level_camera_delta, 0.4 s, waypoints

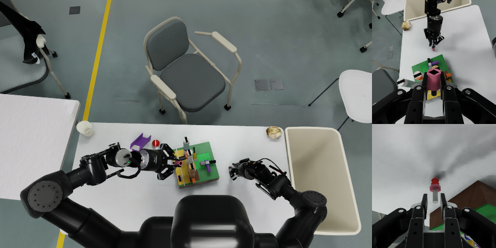R 237 1314 342, -34 87 36, -72 1 -69, 24. L -35 980 271, 68 72 12, -8 24 -97, 20. Camera 1372, 0 91 41, 100 0 0

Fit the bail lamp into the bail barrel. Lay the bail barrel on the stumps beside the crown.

R495509504500499500497 L500500500500500500480
